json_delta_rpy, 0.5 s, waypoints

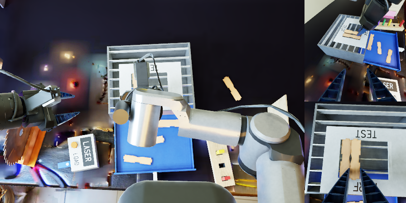R 416 33 115, 44 5 -90, 13 -99 0, 21. L 364 226 187, 28 -75 -60, -94 -34 0, 45. Camera 134 2 1142, 25 1 -97, 2 -100 0

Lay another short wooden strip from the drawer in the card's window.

{"right": {"position": {"x": -0.4, "y": -1.4, "z": -0.7}, "rotation": {"roll": -0.1, "pitch": 0.3, "yaw": -0.2}, "grip": 0.35}, "left": {"position": {"x": 0.0, "y": 0.0, "z": -0.2}}}
